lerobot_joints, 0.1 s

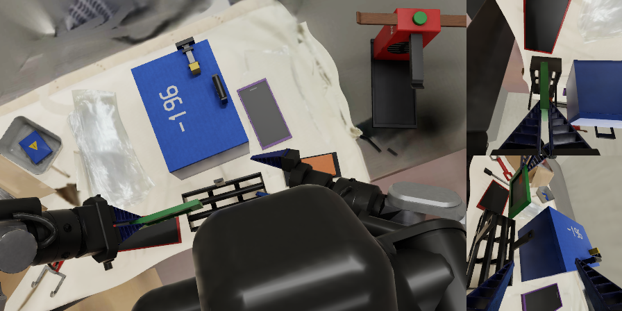R joints 18 -70 40 -142 14 9 -104, 220 -71 170, 50 77 -41, 70 -7 72, 90. L joints 7 60 -1 -124 94 77 -26, 208 181 140, -5 -61 -79, 100 2 -8, 11. Camera 125 9 1110, 16 -5 -99, -30 -95 0
{"right_j1.pos": 17.5, "right_j2.pos": -69.7, "right_j3.pos": 39.5, "right_j4.pos": -142.3, "right_j5.pos": 13.7, "right_j6.pos": 8.7, "right_j7.pos": -104.1, "right_grip.pos": 87, "left_j1.pos": 6.6, "left_j2.pos": 59.5, "left_j3.pos": -0.9, "left_j4.pos": -124.3, "left_j5.pos": 93.6, "left_j6.pos": 77.1, "left_j7.pos": -26.3, "left_grip.pos": 11}

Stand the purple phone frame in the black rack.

{"right_j1.pos": 17.3, "right_j2.pos": -70.3, "right_j3.pos": 39.8, "right_j4.pos": -142.3, "right_j5.pos": 10.5, "right_j6.pos": 10.9, "right_j7.pos": -101.4, "right_grip.pos": 88, "left_j1.pos": 14.0, "left_j2.pos": 57.5, "left_j3.pos": -1.0, "left_j4.pos": -131.8, "left_j5.pos": 87.7, "left_j6.pos": 72.8, "left_j7.pos": -23.4, "left_grip.pos": 0}
